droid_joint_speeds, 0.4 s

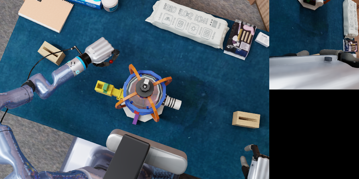R joints 19 -46 -22 -115 -85 105 6, 307 -385 284, 39 52 -76, 88 2 47, 21, tips -23 85 132, -28 125 132, -29 84 76, -47 87 73, -63 88 64. L joints -38 -80 -27 -77 91 29 -3, 487 183 118, -15 -51 -85, 87 -47 14, 15, tips 32 89 131, 37 124 129, 36 85 76, 53 87 71, 71 91 66. Camera 214 -22 1363, 16 6 -99, 35 -94 0

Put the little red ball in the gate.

[0.00, 0.00, 0.00, 0.00, 0.00, 0.00, 0.00, 0.74, 0.000, 0.000, 0.000, 0.000, 0.000, 0.000, 0.000, 0.000, 0.000, 0.000, 0.000, 0.000, 0.000, 0.000, 0.000, 0.39, 0.30, -0.14, -0.61, -0.26, 0.10, -0.35, 1.00, 0.000, 0.000, 0.000, 0.000, 0.000, 0.000, 0.000, 0.000, 0.000, 0.000, 0.000, 0.000, 0.000, 0.000, 0.000]
